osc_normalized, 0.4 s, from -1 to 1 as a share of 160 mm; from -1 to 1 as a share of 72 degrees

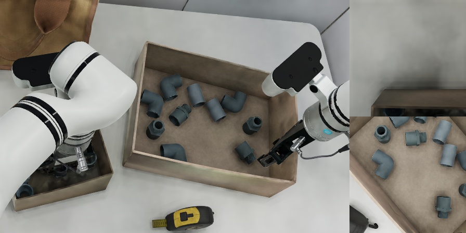R 346 -240 140, 3 1 -100, 61 -79 1, 40. L 364 106 48, 0 0 -100, 20 -98 0, 33. Camera 127 190 855, 35 -32 -88, -13 -95 29

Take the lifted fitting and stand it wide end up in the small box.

[0.068, -0.080, -0.006, -0.025, -0.005, -0.077, -0.27, -0.050, -0.015, 0.442, -0.063, -0.007, -0.005, -0.07]
